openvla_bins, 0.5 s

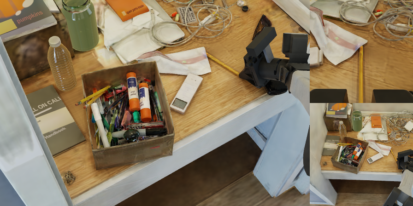R 251 -77 1173, -62 -18 76, 66 -65 38, 4. Camera 940, 0 -56 -83

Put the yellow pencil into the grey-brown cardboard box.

124 114 94 136 139 147 0
